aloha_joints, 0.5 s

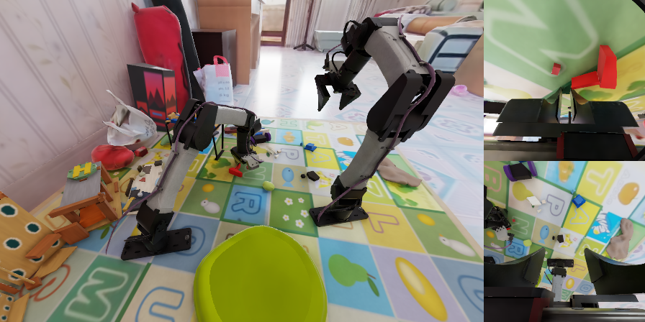R joints -10 86 109 -87 -6 -9, 278 -347 294, 45 3 -89, 1 -100 -3, 87. L joints -46 135 111 -67 0 111, 347 -2 13, 0 1 -100, -39 92 1, 18. Camera -300 100 550, 76 -14 -63, -17 -98 0
[-0.800, 2.353, 1.940, -1.162, -0.002, 1.933, 0.21, -0.176, 1.506, 1.903, -1.512, -0.111, -0.159, 0.99]

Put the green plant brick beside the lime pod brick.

[-0.802, 2.354, 1.952, -1.184, -0.002, 1.938, 0.15, -0.176, 1.506, 1.903, -1.512, -0.111, -0.159, 1.00]
